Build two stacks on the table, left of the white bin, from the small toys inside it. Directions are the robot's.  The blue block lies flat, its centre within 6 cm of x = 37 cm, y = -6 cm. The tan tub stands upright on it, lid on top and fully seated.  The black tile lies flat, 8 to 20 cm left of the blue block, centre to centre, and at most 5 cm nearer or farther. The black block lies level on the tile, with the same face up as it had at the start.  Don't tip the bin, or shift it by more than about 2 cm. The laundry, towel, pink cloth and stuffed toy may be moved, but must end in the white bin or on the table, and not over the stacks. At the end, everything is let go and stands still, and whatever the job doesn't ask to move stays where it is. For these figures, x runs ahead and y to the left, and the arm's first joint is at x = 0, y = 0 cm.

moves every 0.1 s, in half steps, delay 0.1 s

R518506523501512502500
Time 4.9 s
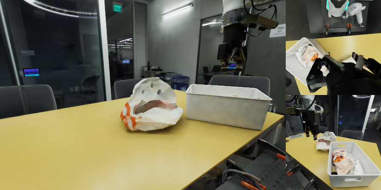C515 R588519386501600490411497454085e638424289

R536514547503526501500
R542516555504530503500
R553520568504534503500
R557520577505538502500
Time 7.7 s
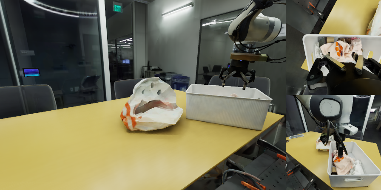C515 R617545426492600503410491542085e628420323

R502498514502506504500
R501496515502506504500
R501496515502504504500
R501496515
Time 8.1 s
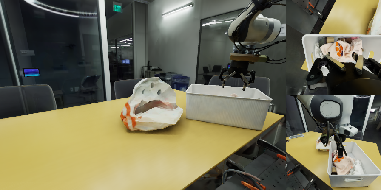C515 R617545426492600503410491543085e628420323

R502498513
R502500508
R502502504
hold
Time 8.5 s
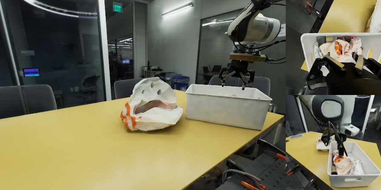C515 R618545428491599504411490545085e628420324

hold
hold
hold
hold
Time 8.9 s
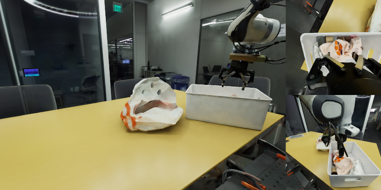C515 R618545428491599504411490545085e628420325

R500528500
R501558502
R501578502
R501598497499502498500
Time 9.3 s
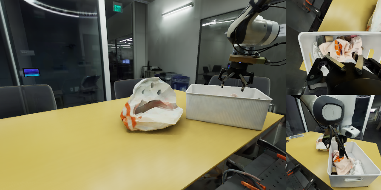C515 R618548429490599505411489544085e627421327

R500604496
R499576494
R497558493
R493544495
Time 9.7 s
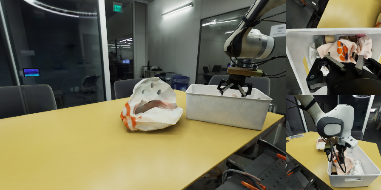C515 R619562429491599504412490546085e625423337

R491540495
R488542494
R488544493
R488546493
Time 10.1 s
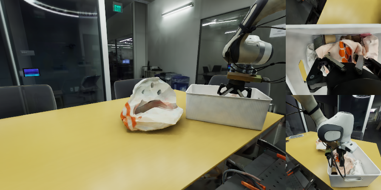C515 R620568430491599504412490546085e625425342

R488534493
R487524491
R485518487498498501460
R485516487498498501460
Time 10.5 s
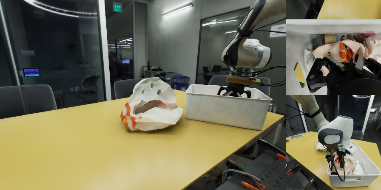C515 R620571430491599506412489546083e624426345

R485516487497498499460
R489520481496498500460
R490524478495498498460
R489526477495498498460
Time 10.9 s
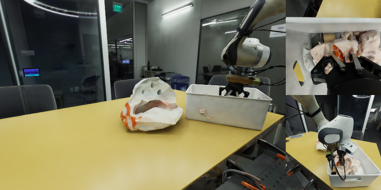C515 R619570431490599507412488545048e624426345

R489520481496498500460
R489508487497500499466
R491498495502500499476
R493494499502500499479
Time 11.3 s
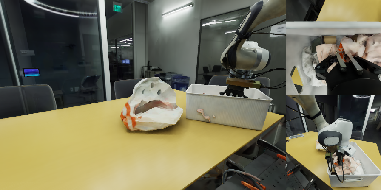C515 R619574429491599504411490545021e623426347

R494492501502500499479
R496492500500500500479
R496492500
R497492499
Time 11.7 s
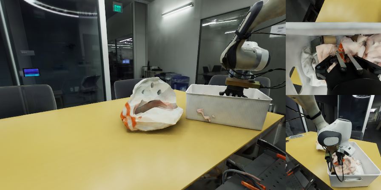C515 R618574429491599504411490545021e623426347

R497492499
R499494498
R499464498
R501434497
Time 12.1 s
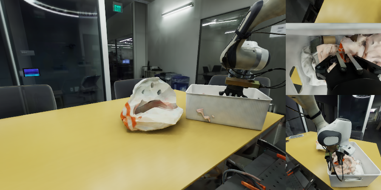C515 R618573429491599505411490545020e623426345

R500408496
R504392494
R507374497
R512364501
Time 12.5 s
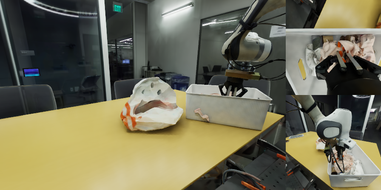C515 R616562430491599505411489544019e625423337

R516356506
R520354508
R521356512
R521358512
